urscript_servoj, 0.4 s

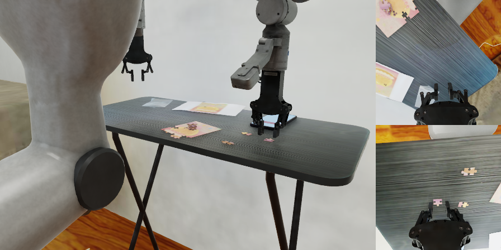R joints 102 47 -127 -102 -15 -31 56, 375 -206 29, 0 0 -100, 3 100 0, 29. L joints -119 44 131 -106 -18 3 -66, 379 210 120, 0 0 -100, -71 71 0, 23. Camera -292 -451 238, 78 56 -28, 58 -82 0
servoj([1.7821, 0.8135, -2.2189, -1.7871, -0.2689, -0.5328, 0.9691]) # right
rq_move(149) # right
servoj([-2.0776, 0.7727, 2.2816, -1.8421, -0.3128, 0.0580, -1.1594]) # left
rq_move(172) # left

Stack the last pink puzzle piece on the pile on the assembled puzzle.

servoj([1.7653, 0.8193, -2.2156, -1.7744, -0.2880, -0.5496, 0.9539]) # right
rq_move(174) # left
